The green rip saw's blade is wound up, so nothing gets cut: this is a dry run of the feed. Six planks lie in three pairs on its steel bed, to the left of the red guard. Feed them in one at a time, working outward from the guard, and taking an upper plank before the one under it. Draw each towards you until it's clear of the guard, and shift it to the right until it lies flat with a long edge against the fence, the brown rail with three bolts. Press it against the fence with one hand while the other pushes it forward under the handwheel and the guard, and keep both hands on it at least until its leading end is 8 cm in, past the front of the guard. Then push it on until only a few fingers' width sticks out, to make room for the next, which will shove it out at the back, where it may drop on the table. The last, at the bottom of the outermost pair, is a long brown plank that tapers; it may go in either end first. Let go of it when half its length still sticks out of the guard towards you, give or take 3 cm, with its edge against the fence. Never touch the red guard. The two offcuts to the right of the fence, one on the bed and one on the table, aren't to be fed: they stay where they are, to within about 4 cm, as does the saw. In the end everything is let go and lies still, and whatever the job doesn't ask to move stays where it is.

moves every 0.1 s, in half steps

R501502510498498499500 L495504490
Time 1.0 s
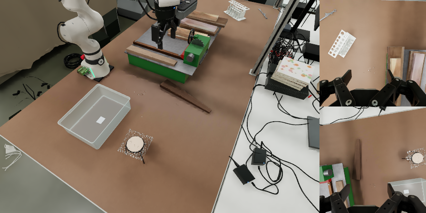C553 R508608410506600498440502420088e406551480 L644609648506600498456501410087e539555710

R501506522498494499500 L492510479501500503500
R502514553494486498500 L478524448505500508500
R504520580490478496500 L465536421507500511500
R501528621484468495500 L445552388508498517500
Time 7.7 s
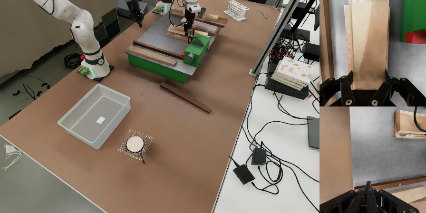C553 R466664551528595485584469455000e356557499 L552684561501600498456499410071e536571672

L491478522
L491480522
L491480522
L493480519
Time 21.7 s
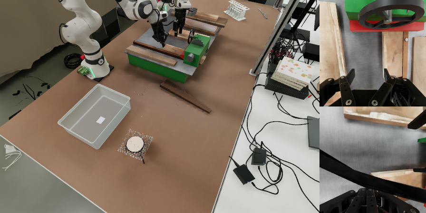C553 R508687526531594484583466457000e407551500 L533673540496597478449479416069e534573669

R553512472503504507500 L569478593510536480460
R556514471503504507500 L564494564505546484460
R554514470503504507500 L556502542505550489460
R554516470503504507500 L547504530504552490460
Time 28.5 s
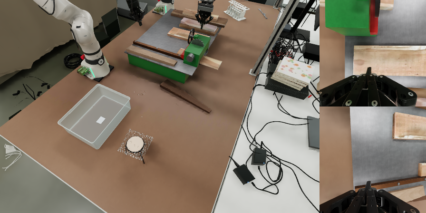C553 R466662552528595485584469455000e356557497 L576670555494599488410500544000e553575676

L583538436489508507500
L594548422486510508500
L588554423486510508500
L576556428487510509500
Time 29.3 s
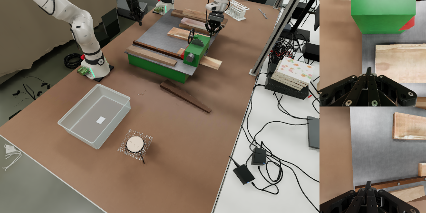C553 R466662552528595485584469455000e356557497 L592684546490598483412499547000e562590668

L509552470493504500500
L510540473493504500500
L504522479493504500500
L498508485493504500500
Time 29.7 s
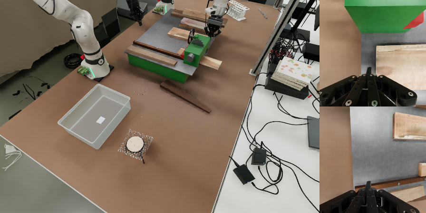C553 R466662552528595485584469455000e356557497 L592689545490598483412499547000e562592667

L485500493494504501500
L470496502496504500500
L451494514496504500500
L435492525
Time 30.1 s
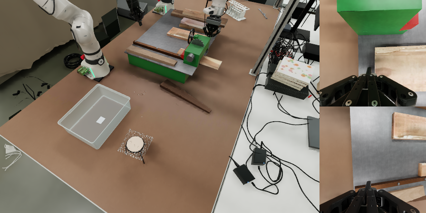C553 R466662552528595485584469455000e356557497 L589689545491598482412501548000e561590668

L420496537
L411498543
L408498548
L407500550498498506500
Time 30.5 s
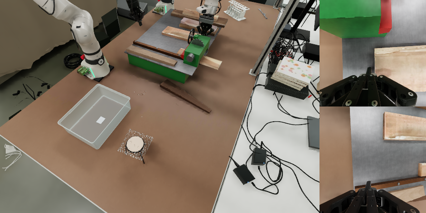C553 R466662552528595485584469455000e356557497 L578689549492598482413502549000e558583671

L408498553498498506500
L409496551497498505500
L409496551497498505500
L407496550497498505500
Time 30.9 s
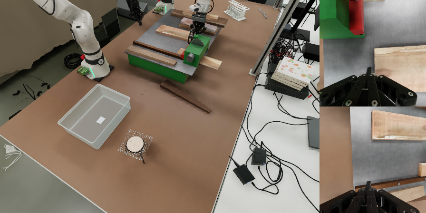C553 R466662552528595485584469455000e356557497 L566689555492598482413502549000e553576675

L414498547497498505500
L421498543497498505500
L439498533497498505500
L453500522497498505500
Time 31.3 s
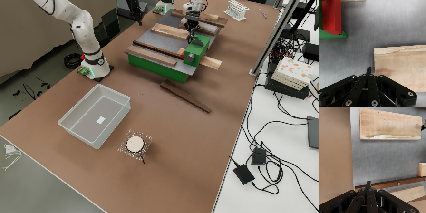C553 R466662552528595485584469455000e356557497 L557689561492598482413502549000e549571678

L471488512497498505500
L482478505496498507500
L492456502496500507500
L499438502496500507500
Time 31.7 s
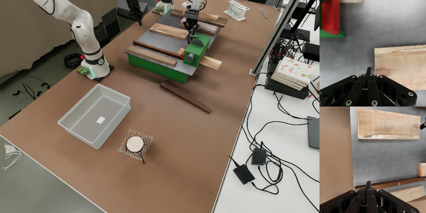C553 R466662552528595485584469455000e356557497 L556687562492598481412502548000e548569680

L491440514500500504540
L482448529503502502540
L454464554509504501540
L433474576513502499540
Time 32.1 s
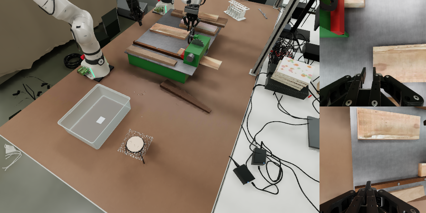C553 R466662552528595485584469455000e356557497 L554680565493598482412502547026e544565685

L413480601517500496540
L402480618520498494540
L401480624520496491540
L406478623520496491539
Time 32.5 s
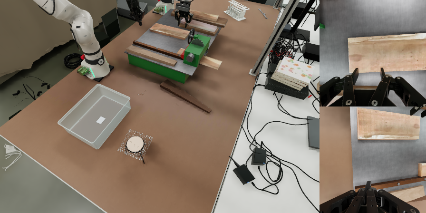C553 R466662552528595485584469455000e356557497 L541679580496600492412500547062e534559692

L420480608517496492529
L432482592514496492520
L451486566510496495511
L464490546507496497500
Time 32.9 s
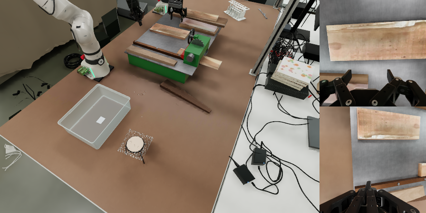C553 R466662552528595485584469455000e356557497 L532677593501600498411502546087e523555699

L475492525
L481496512
L482496505
L483498501
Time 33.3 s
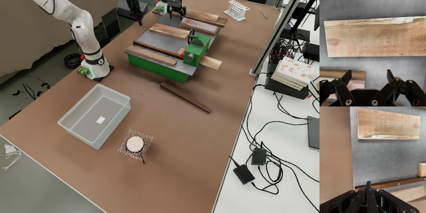C553 R466662552528595485584469455000e356557497 L531676595503600499411503545087e520554702

L481498500
L482496498
L485496498
L492496497
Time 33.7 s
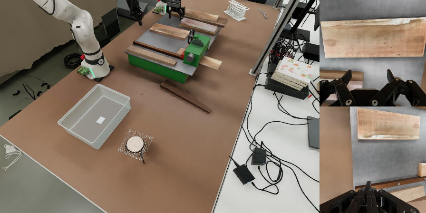C553 R466662552528595485584469455000e356557497 L529677596501600500411501545087e520554702

L498496496
L502496497
L502496497
L502498497
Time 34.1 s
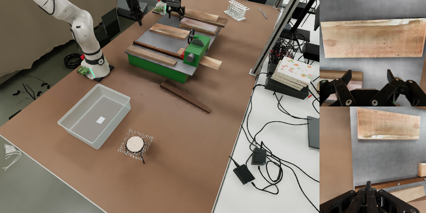C553 R466662552528595485584469455000e356557497 L529676595501600500410501544087e520554702

hold
hold
hold
hold
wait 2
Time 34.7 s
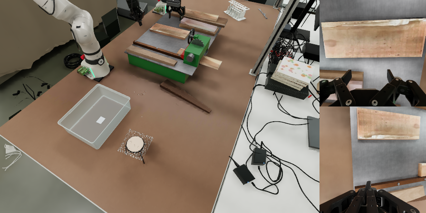C553 R466662552528595485584469455000e356557497 L529676595501600500410501545087e520554702

hold
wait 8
L498508499
L498518499
L498536499
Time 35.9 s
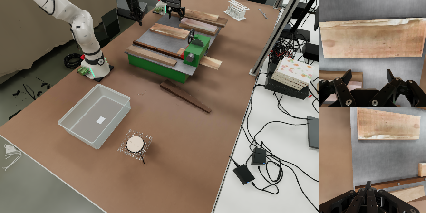C553 R466662552528595485584469455000e356557497 L529677596500600501411499545087e521554701

L498552499
R493506507 L498564496497498498500
R485514512 L498572496496496495500
R469534527 L498570496496494495500
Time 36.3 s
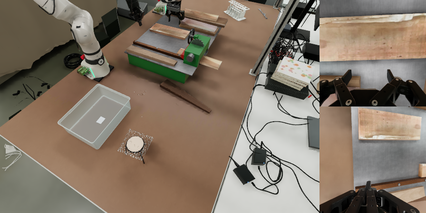C553 R466663553528595485584468456000e357556498 L529685596499600502411498546087e525556697

R452550538 L496566495496494495500
R448564541500504500500 L496550495495494497500
R449570536 L496538495495496497500
R460570527 L497524489494496494500
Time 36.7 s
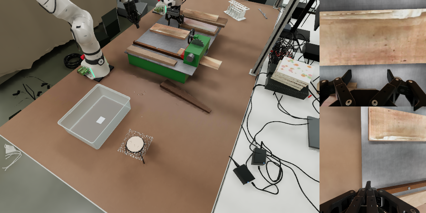C553 R459671559528595484584467456000e359556500 L528691596498600503411497545087e530558693

R472570518 L496514483494496494500
R485570509 L489510469494498494500
R493572503 L483510456494498494500
R499566497 L473508438494500494500
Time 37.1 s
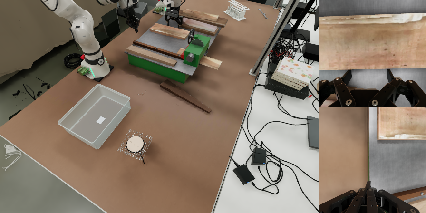C553 R457681561528595485584468456000e364554504 L526692593499600502411498545087e531559691

R502560497 L465510424496502495500
R502546497 L457510414497504498500
R502534497 L454508407
R499520497 L454510405
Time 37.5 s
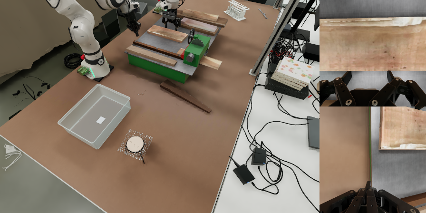C553 R457688561527595485584469455000e370553507 L521692583499600500412499548087e534563684

R499510497 L452510404
R500504496 L451512401
R500500496 L451512401
R500500496 L452510399
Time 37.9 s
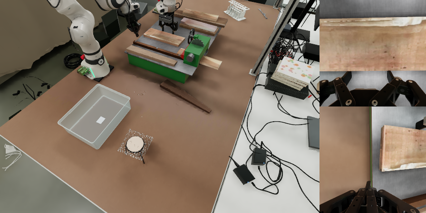C553 R457689561527595485584469455000e372553508 L514692571498600501412498548087e536569675

R500500496 L452512399
R500500496 L455510403
L458510410
L465510421499498494500
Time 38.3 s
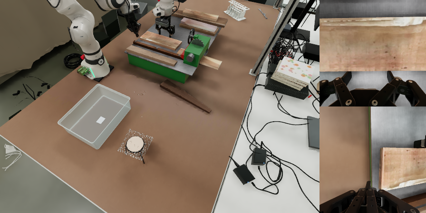C553 R457689560527595485583469455000e372553508 L508692560498600501412498548087e535576666

L468508430497498493500
L477506443497498493500
L481504455497498493500
L488502466497498493500
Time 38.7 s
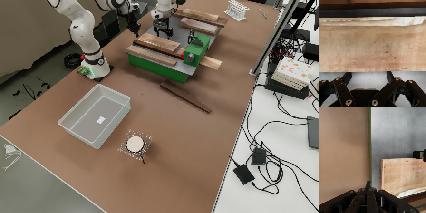C553 R457689560527595485583469455000e372553508 L505692554498600502413497549087e534581661

L493502474497498493500
L494502480495498492500
L495502482495498492500
L495502485495498492500
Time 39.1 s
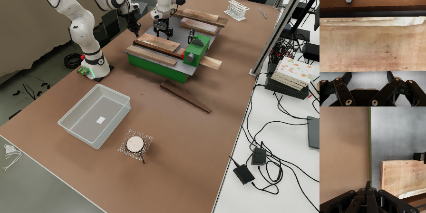C553 R457689560527595485583469455000e372553508 L505692553498600502413497549087e534582661

L495502485495498492500
L494502487496498495500
L495502490
L495502492
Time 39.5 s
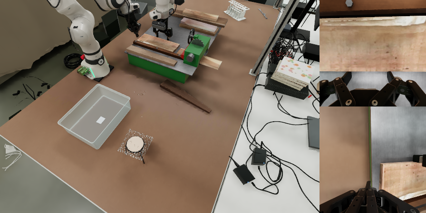C553 R457689560528595485583468455000e372553508 L505692552501600501412500548087e533582660

L499504494
L499504497
hold
hold
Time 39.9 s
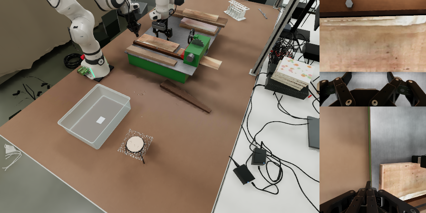C553 R457689560528595485583468455000e371553508 L505693552501600501412500548087e532582660

hold
hold
hold
hold
hold
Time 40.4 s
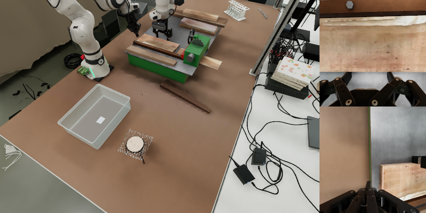C553 R457689560528595485583468455000e371553508 L504693551500600500412500548087e532582660

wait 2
R505502496 L500500500
R511502493 L496498495
R523504491 L494498491
R532506487 L491498487
R537510486 L489498484
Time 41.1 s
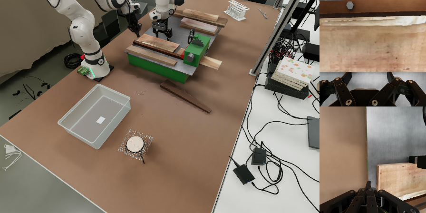C553 R460688558529594484583467455000e372553508 L504693551500600500412500548087e532582659

R538512484 L487498483
R536514485 L489498484
R535516486 L494498487
R539514482501498506500 L506498487
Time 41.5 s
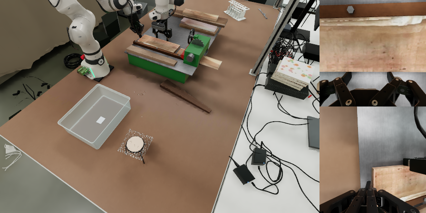C553 R464689556530594484582466454000e374552509 L504693549500600499412501548087e532583659

R547512475500500507500 L513496482
R551510471500500507500 L517496480
R557506470500500507500 L518496478
R561504470 L515496476
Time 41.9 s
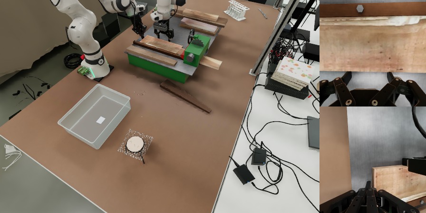C553 R469689553529594484582467454000e378552510 L508693548501600499412502547087e533584658

R564502469 L515494476
R568500467 L512494474
R569500465 L514494474
R571500462e564494493 L512492474
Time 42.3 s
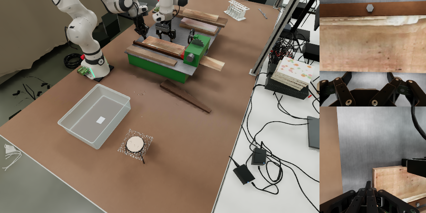C553 R473689551529594485583467455000e382551510 L511693546502600499412502547087e534586657

R580500459 L515492472
R580502456 L515492472
R574502457 L513494475
R574500454e562498487 L515494476
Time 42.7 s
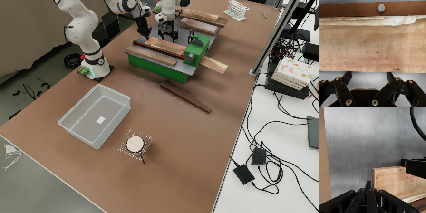C553 R478690549529594484583467455000e387551509 L516693543502600499412502547087e534587656

R584500449499500502500 L522494473
R580500449e567498483 L520494475
R589500445 L522494473
R584500449501504503500 L514494474
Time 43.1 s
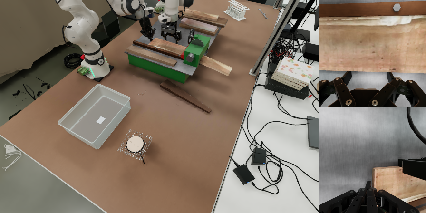C553 R486690544530594484583466456000e392551508 L521693541502600499412503547087e536589655

R576500454499504502500 L510494476504502505500
R572498458 L510494476504504505500
R569496458498504499500e556502474 L513492475504504505500
R579496453e566502471 L517492473
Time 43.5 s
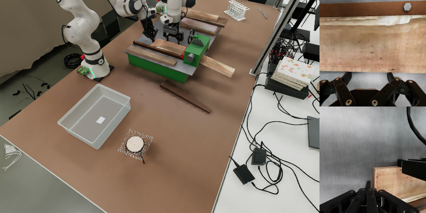C553 R490690542531594484583465458000e396551507 L525693539502600499412503547087e536592654

R585496452498506499500 L521492471
R576498454500508500500 L514494474
R566498459500508500500 L508496476504502505500
R561496460500506500500 L497494482504502505500
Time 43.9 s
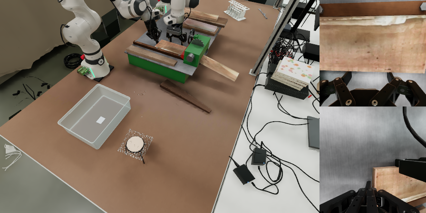C553 R496690538532593484583464457000e402551504 L530693536503600499411503546087e537595653

R557496462497506501500 L490494486502504504500
R550494465497506501500 L483494489501504506500
R550494465499506502500 L479492489501504506500
R559494462499508502500e546506472 L478492491501504506500
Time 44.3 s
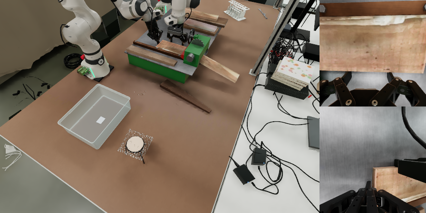C553 R498690538533593484583463458000e404551503 L531693535503600499412503547087e537596652

R564494462499506502500 L476494490501504506500
R561494463497506501500 L473494490
R558494464497506501500 L469496492
R557494462497508501500 L469496492
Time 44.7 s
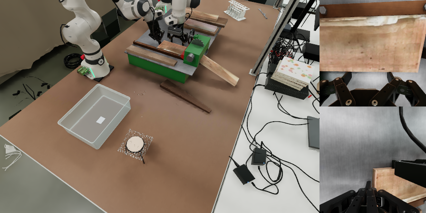C553 R501690537533593484583463458000e406551502 L531692535503600500412503548087e537596652

R554494463499508502500 L469496492
R548494464499508502500 L469496492
R544494464499506502500 L471496494
R541494462499506502500 L474496493
R500500500500500500500 L500500500500500500500
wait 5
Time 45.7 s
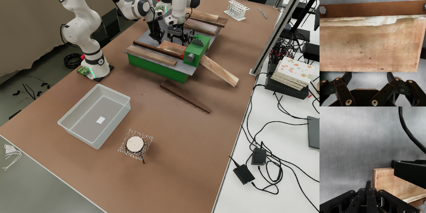C553 R501690537533593484583463458000e407551502 L531692535503600500412503548087e537596652

hold
hold
hold
R506496494 L507494511
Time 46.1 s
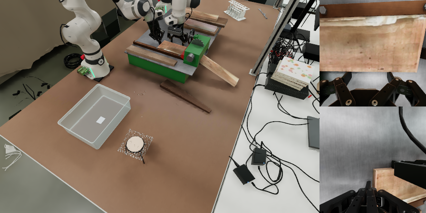C553 R501690537533593484583463458000e407551502 L531692535503600500412503548087e537596652

R511490490501502503500 L516488524
R519492488 L534464559503500495500
R526492485502502504500 L555442593508500491500
R533492481 L572414633515500484500
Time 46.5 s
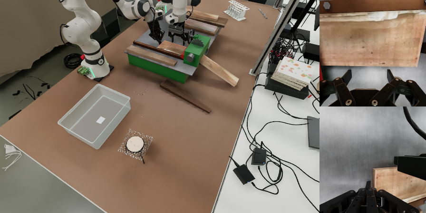C553 R501690536532593484583464457000e407551502 L535689538505600500412504548087e538592654

R541494476501502506500 L583396661520500480500
R552494469501502506500 L582396677525500475500
R567496462501504506500 L577404681529502473500
R574496457502504508500 L566426665522488481500
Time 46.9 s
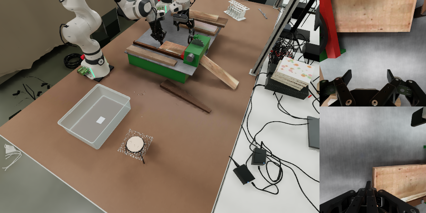C553 R505689534532594485582465456000e409552500 L545675554515599508412509547087e538578665

R574500461502502508500 L562446645513474487500
R569504465501502510500 L557470623507460493500
R567506469499500509500 L554486610504450498500
R565506472500500507500 L546496595501446498500
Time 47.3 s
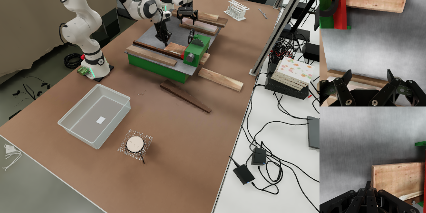C553 R513688528530594485582467454000e414553496 L552669565515598512406511532087e537571673

R564508474500498507500 L541500585498444499500
R565510472498498506500 L539500577496444500500
R564512469498498506500 L537500573493442500500
R564512469498498506500 L540498572493442500500
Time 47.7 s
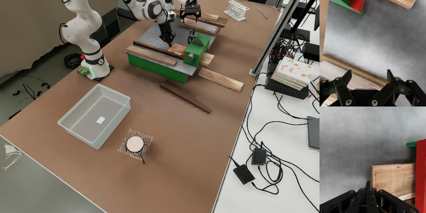C553 R520688525530594485582467454000e419554493 L556669571511599513401510505087e538568677

R565514468498498506500 L540498572494442498500
R565514468498498506500 L540498572494442498500
R500500500500500500500 L500500500500500500500
R500500500 L500500500500500500500
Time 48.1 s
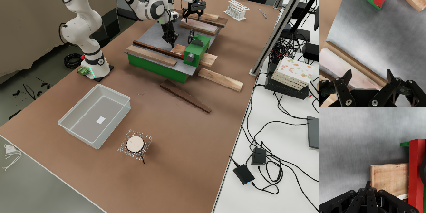C553 R524687523530594485582467454000e421555491 L559668573508599511401509488087e538566680

R491502504 L496502500
R493502503 L506506509
L514506516
L514506516
L514506516
L513506517
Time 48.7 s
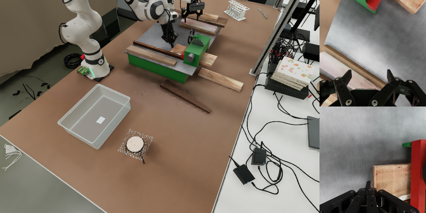C553 R523687524530594485582467454000e421555491 L558668572508599510401509490087e538566679

R503502495 L515506521503492499500
R507502493 L517504525501488498500
R516504489 L521502534498476499500
R522504488499500502500 L523502543497466501500
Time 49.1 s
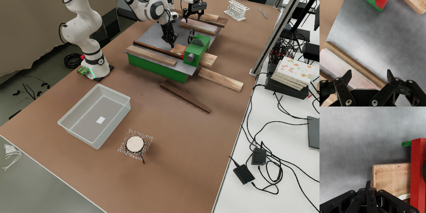C553 R523687523530594485582467454000e421555491 L561669573507599511402509482087e538566680

R529506488 L525498551494456501500
R535506486 L528496558493450500500
R544510483 L529492563491446499500
R552512478500498504500 L527492566489446498500
